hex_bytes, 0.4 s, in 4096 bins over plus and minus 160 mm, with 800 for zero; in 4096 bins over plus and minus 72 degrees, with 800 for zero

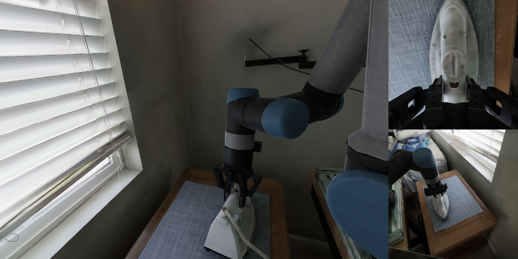R 85 386 417, -10 98 -17, 87 0 -50, 30. Camera 500, -3 37 93, 100 8 0

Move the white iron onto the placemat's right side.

7E67546597F47FF7CCFFD
